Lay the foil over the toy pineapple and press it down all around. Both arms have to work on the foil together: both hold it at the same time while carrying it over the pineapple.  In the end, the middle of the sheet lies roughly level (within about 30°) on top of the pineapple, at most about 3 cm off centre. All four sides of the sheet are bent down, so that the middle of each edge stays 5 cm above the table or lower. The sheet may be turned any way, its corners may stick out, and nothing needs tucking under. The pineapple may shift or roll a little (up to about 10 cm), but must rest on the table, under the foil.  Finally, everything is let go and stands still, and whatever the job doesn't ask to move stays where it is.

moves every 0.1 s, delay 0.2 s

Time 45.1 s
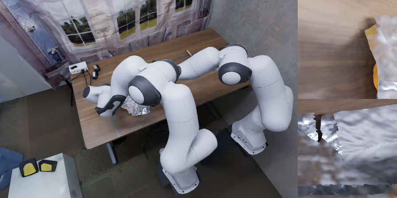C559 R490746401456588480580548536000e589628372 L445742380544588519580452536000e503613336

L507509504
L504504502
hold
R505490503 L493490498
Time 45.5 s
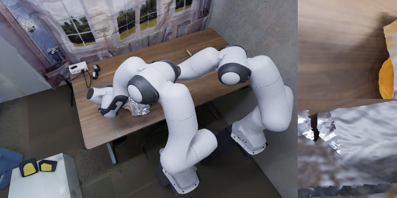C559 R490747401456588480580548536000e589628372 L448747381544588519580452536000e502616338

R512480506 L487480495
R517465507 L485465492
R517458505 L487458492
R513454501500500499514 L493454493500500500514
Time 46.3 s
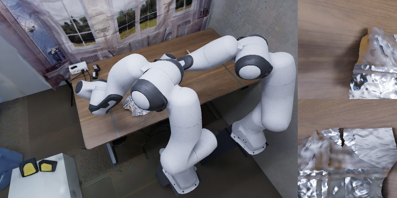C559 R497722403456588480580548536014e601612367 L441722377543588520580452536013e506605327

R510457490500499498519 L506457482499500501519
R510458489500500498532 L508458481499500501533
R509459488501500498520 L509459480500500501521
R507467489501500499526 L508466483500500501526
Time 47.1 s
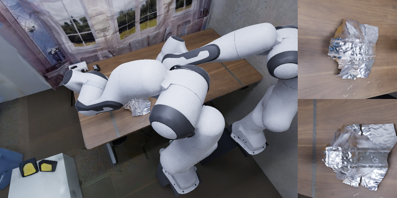C559 R502690396459589480581546537079e618597356 L445689364541589519582454536078e519591303

hold
hold
hold
hold
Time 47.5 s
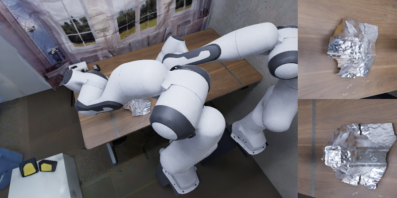C559 R502690396459589481581545537078e618597356 L446690364542589519581454536078e519591303

R502514505500500500480 L502506509500500500479
R504528510501500500480 L505512518500499500479
R503527510501500500494 L504513517500500500494
R501524508500500500485 L503514514500500499485
R500523506500500500475 L502514513501499499476
R502534511500500500489 L504519518500500499488
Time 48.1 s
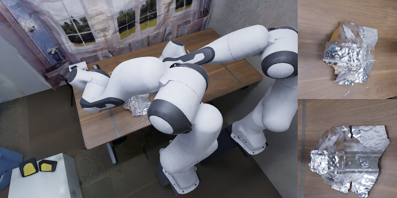C559 R504699399460590482582544537052e614599359 L447694370542589519581454536051e518592307

R500524507500500500510 L502514513500500500509
R499519505500500500482 L502514511500500500483
R499522505500500500480 L503517510501499499481
R501537507 L505526514500500499494
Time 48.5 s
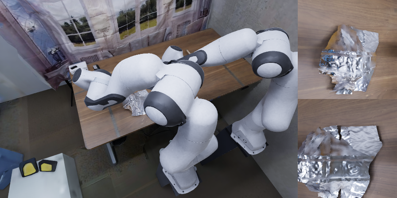C559 R505710403461590482582543537027e609603362 L449700375543588519580453536026e516594312

R499524506500500500508 L502518510500500500508
R497518503500500501492 L502515508500500500493
R498522502500500501492 L504518507501500500493
R501537504500500500505 L506529510
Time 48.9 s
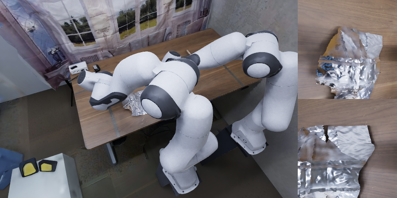C559 R505721405462591483582542538009e604608366 L450708379543588520580452536009e514597318

R499539505 L506532509
R497532502499500501496 L505528506
R497531501 L505527504
R498534501 L506532504
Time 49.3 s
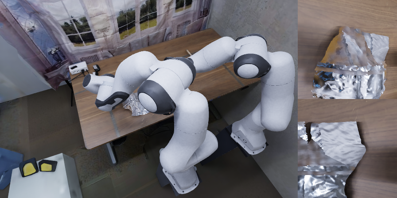C559 R506735406462591483583542538001e599615370 L453719383543588520580452536000e512600323

R496534500 L506534504
R496520499 L503522503
R496511500 L500517501
R495506500 L499517501
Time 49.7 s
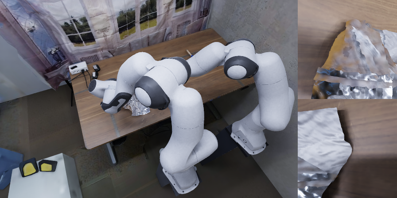C559 R505749406462591483583542538000e595623375 L455731384543588520580452536000e509605330

R493508497 L500522500
R490508496 L500518502
R486501495 L498505502
R485498494 L497500499
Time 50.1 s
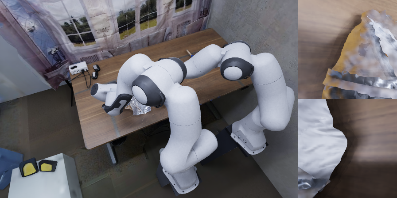C559 R504753405462591482582542538000e593626376 L456739384543588520580452536000e507608333

R486497494 L493498496
R487497495 L491497496
R490496497 L490496496
R493497498 L492498496
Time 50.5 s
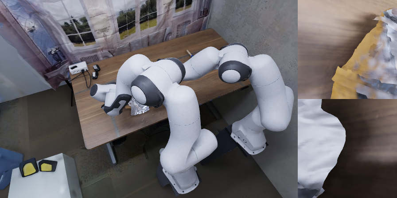C559 R498752402461591483582542538000e590628374 L453739383543588521580452536000e506609333

R507498504 L491490496
R519497509 L490481495
R522488511 L489468494499500499506
R516478507 L489463493499500499506
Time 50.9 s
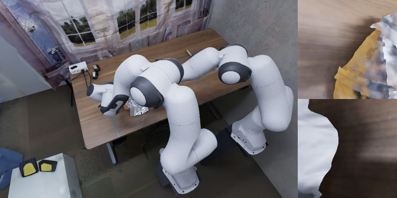C559 R498751403462591483582542538000e591627373 L449736382543588521580452536000e505608332

R507465500 L490463495500500499512
R506457499 L492464496500500499512
R505451499500500500514 L495464494499500500517
R503451498500500499507 L495463493499500500511
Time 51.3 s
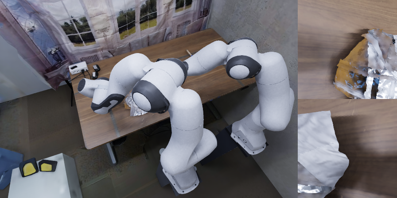C559 R503740406461590483582543538000e597619373 L445720380544587521580452536009e508603325

R502453494499500499517 L497464489499500500521
R502453493499500500507 L498467486499500500514
R502452491499500500530 L501470483499501501523
R502453489499500500518 L503472482499501501514
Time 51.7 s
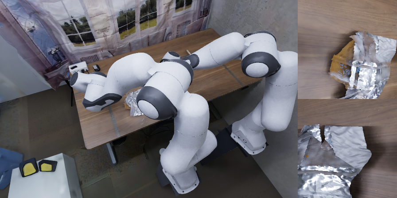C559 R504719405461590483582543538014e605608366 L443705376543588521580452536033e511597317

R499461488499500500534 L504479483499500501524
R500472491499500500522 L504486486499500501515
R500482493499500500512 L504492489499500500509
R499485495 L503494492
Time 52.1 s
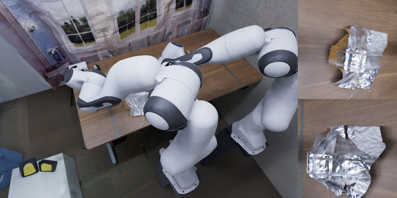C559 R504701400460590482581544537057e614600360 L443694370542588520581453536063e516593308

R500489496 L501495495
R500491496500500499519 L502497495499500501510
R500492496500500500518 L503497495499500501510
R499491496499500500508 L503497495500500501507
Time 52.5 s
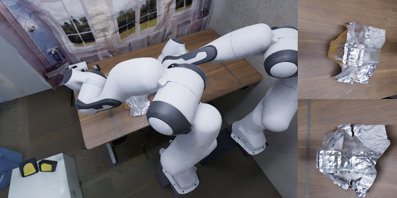C559 R503695398459589481581545537065e616598358 L444691367542589520581454536070e517592305

R500492497 L502498496
R499493498 L501499496
R499493498 L501499496
R499493497 L501498496
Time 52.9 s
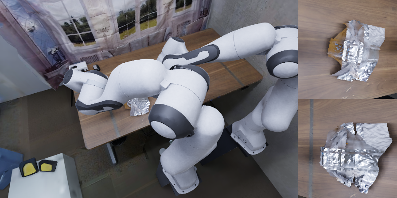C559 R503692397459589481581545537077e618597357 L445690365541589520581454536077e519591303

R500495497 L501498496
R500498499 L501499498
hold
hold
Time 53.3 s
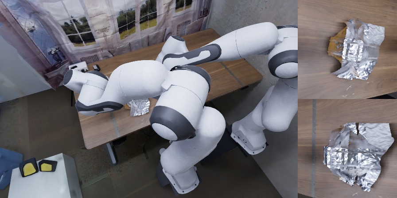C559 R502690396459589481581545537077e618597357 L446689364541589520581454536077e519591302

hold
R497508501499500501485 L509507510501500495484
R493517504499500503485 L518514519503500490484
R493514504499500503495 L512513517503500493500
R493515503499500503485 L510512516503500494484
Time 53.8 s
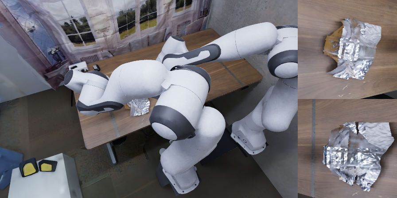C559 R502691396459589480581546537060e618597357 L449691366546587521579450536060e519591303

R492515502499500503477 L515511518505500491477
R491523504499500504491 L520519522505500489490
R491528505499500503490 L517524523504500491490
R491526504498500504480 L517520521505500491481
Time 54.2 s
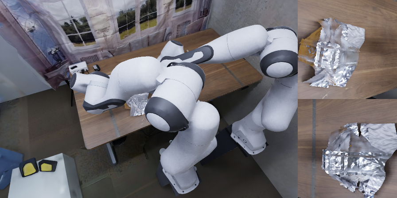C559 R499699398455587479579549536034e613600360 L456697374556579525572439533033e516593309

R492525504498500504493 L516518519505500491491
R492529504499500503496 L514523517504500492496
R493532503500500502488 L513526517503500493489
R493530502499500503500 L513523516503500494500
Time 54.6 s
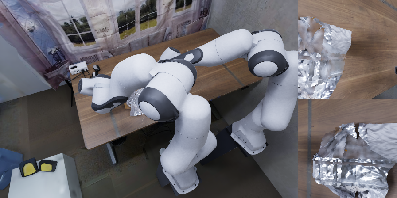C559 R497711400452585477577553535013e607606365 L463706382566569529563428529012e512597317

R495531502 L509523511502500495500
R497532502499500502496 L506524508502499497496
R497530501 L505524506
R497530500 L505524505
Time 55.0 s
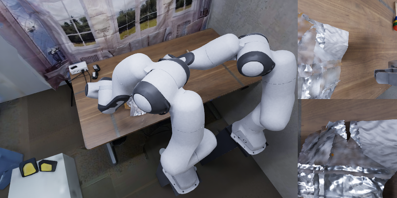C559 R495724400450583476576555534002e601613371 L469716387571563531557422526000e508603325

R497529501 L504523503
R494526499 L497520504
R490519497 L492517507
R487509497 L489510510
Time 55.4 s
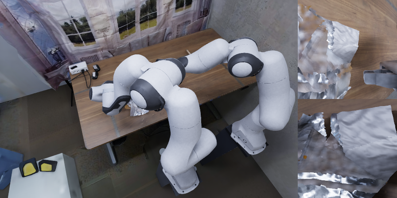C559 R494738400450583476576555534000e596621375 L471726389572562532556422526000e505607329

R488508498 L491508509
R489508503 L494505506
R489507507 L496503504
R491504507 L498501502
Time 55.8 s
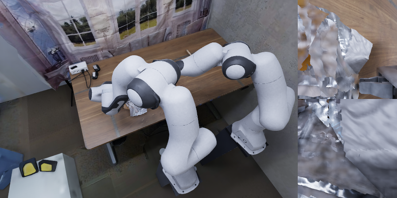C559 R490743399449583476575556534000e593626376 L468730392571562532557422526000e502611333

R493504504
R502492504 L496491499
R509481505 L493480498
R515464505500500500514 L488466493500500500514
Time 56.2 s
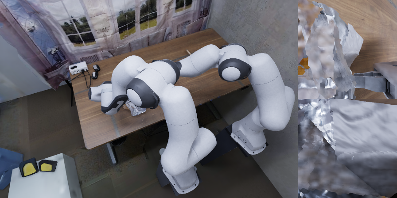C559 R487744402449583476575556534000e592628376 L467730392571562532557422526000e502611333

R516457503500500499506 L486461489499501501506
R515456500500500498510 L485462485498501503510
R514457498 L485465483497500506500
R514458496501500497522 L485467479496500508523
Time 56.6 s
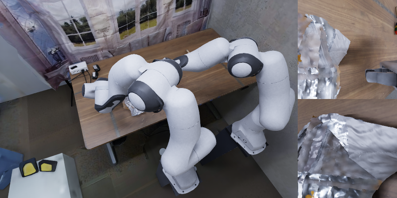C559 R492730404450583477576556535007e598618374 L462716389571563532558423526006e504606327

R514457494501500497514 L485468475496500510514
R513456491502500496527 L485470472495500511528
R513457490502500496519 L485472471494500513519
R512459489502500495530 L485475469494500514531
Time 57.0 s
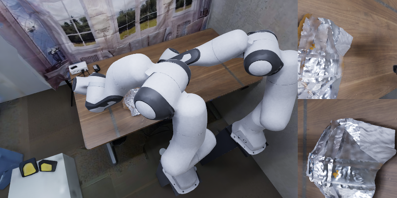C559 R497711402452585478577553535032e607607366 L454702380562573528567432530031e510598317

R510461488501500495518 L485478469494500514519
R507475492501500497522 L491487478496500509523
R504489496500500498511 L496495490498500504510
R502498498500501499507 L498501497498500502507
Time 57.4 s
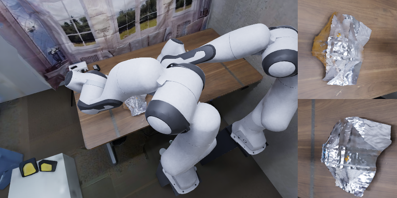C559 R501694398457588480580547537070e616598359 L448691368547586522578448535069e517592306

R501495498 L497499495498500503500
R500492497 L497496494499500503500
R502493497501500499500 L497496493499500503500
R502496498 L498499495
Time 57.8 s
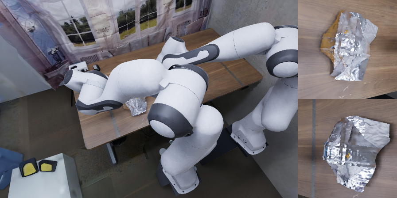C559 R502691397458589480581546536078e618597358 L446690366543588520580452536078e518591303

R501498499
R501500500
hold
hold
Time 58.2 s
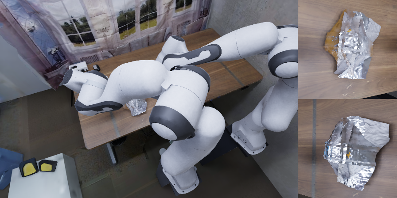C559 R502690396459589481581545537078e618597357 L446690364542589519581454537078e519591302

hold
R490506508499499500489
R481514517499499500489
R483513516
R483513514499500499487
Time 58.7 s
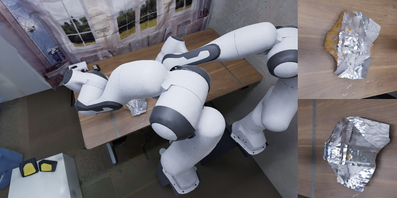C559 R500691398459589481581545537065e617598358 L446690364541589519581454537078e519591302

R481510513499499499483
R474516519
R473522519498499500493
R474520515498499500485
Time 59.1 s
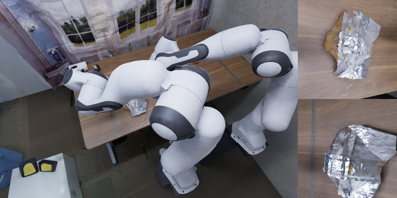C559 R493697404460589479581545537046e608604364 L446690364541589519581454537078e519591302

R474517513
R473519513499500499492
R473521511499499499485
R472520510
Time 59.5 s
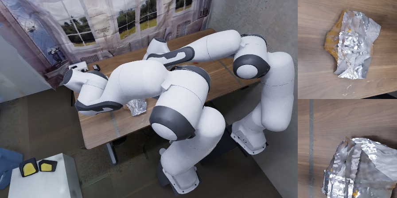C559 R482706410461589477581545537030e598616370 L446690364541589519581454537078e519591302

R471519508499500500495
R470518506498500499489
R471517505
R473520504499499499496
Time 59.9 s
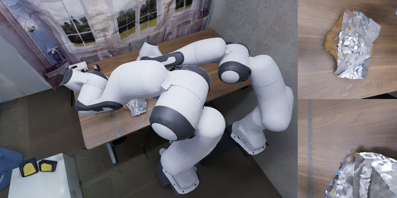C559 R471715414461589475581546537007e590630374 L446690364541589519581454537078e519591302

R474523502500499500491
R477522501
R483525500
R488528498
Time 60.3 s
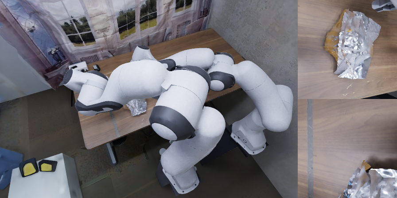C559 R460724414462589474581545538000e583647376 L446690364541589519581454537078e519591302

R493522499
R496520499
R498519500
R499523499
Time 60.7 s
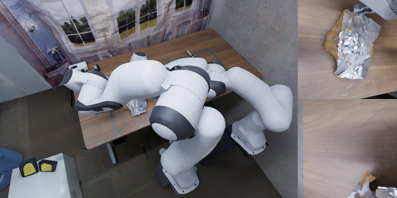C559 R456735413463589474581545538000e579661375 L446690364541589519581454537078e519591302

R499524497
R500514498
R500508499
R500504500
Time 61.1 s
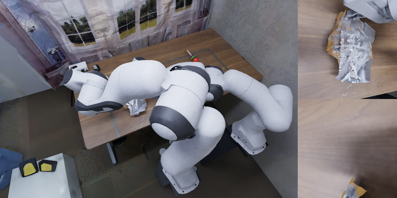C559 R456744412463589474581545538000e579667375 L446690364541589519581454537078e519591302

R500502500
R500486505499500500514
R500472509499500500506
R507456511499500500508
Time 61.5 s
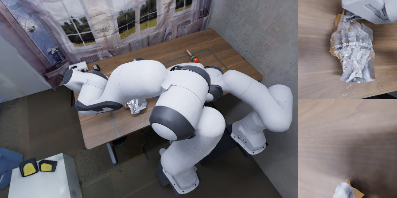C559 R456745412463589474581545538001e579666375 L446690364541589519581454537078e519591302

R513452508
R526456501500501500520
R532460497501501501514
R539466494501501501522
